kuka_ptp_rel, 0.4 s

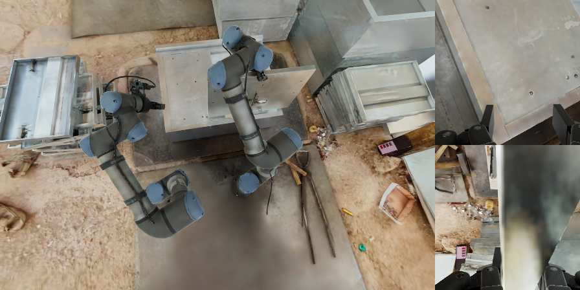R joints -61 -97 -41 -150 57 -60, 462 -344 612, 4 -61 -79, 100 7 0, 30. L joints -64 -63 -96 -97 60 38, 407 185 491, 40 -36 -84, -34 -91 23, 56. Camera -109 -14 1374, 30 -9 -95, -11 -99 5

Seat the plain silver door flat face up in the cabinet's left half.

R: PTP_REL {A1 -0.09, A2 1.54, A3 -4.38, A4 2.79, A5 0.02, A6 -0.06}
R: GRIP(0.0)
L: GRIP(56.6)
